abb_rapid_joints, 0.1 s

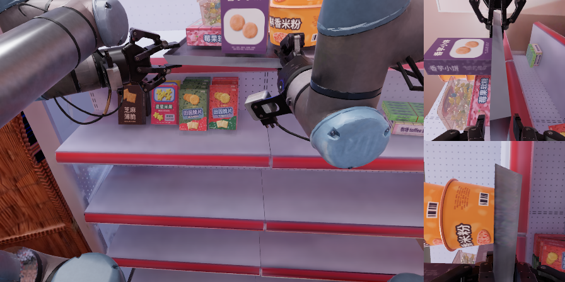R joints 114 -125 111 15 107 -269, 329 -66 615, 99 15 0, 0 -1 -100, 23. L joints 84 -113 106 9 141 -269, 377 166 615, 55 -83 0, 0 0 -100, 39. Camera -246 13 790, 83 11 -55, 10 -99 -5
T_ROB_R: MoveAbsJ [114.5,-125.5,111.1,14.8,106.6,-269.5], vmax, fine, tool0;
T_ROB_R: g_MoveTo 23.1;
T_ROB_L: MoveAbsJ [83.9,-113.5,105.7,8.6,140.6,-268.9], vmax, fine, tool0;
T_ROB_L: g_MoveTo 38.8;

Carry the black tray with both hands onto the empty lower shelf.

T_ROB_R: g_MoveTo 0.4;
T_ROB_L: MoveAbsJ [83.2,-113.3,105.6,8.3,139.8,-269.0], vmax, fine, tool0;
T_ROB_L: g_MoveTo 38.6;
